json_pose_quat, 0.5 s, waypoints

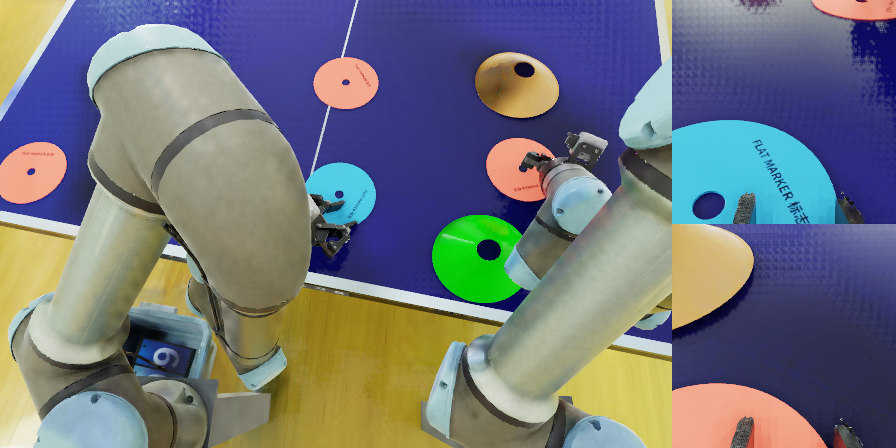R 528 -419 14, 66 -30 -69, -43 -90 -3, 45. L 397 12 12, 49 -65 -58, -81 -58 -3, 45. Camera 79 -2 756, 37 4 -93, 4 -100 -2
{"right": {"position": [0.528, -0.419, 0.014], "rotation": [0.075, 0.896, -0.210, 0.384], "gripper": 0.045}, "left": {"position": [0.397, 0.012, 0.012], "rotation": [0.199, 0.787, -0.411, 0.415], "gripper": 0.045}}

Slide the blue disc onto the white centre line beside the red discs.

{"right": {"position": [0.527, -0.384, 0.012], "rotation": [0.065, 0.900, -0.193, 0.384]}, "left": {"position": [0.411, 0.016, 0.010], "rotation": [0.193, 0.793, -0.399, 0.418]}}
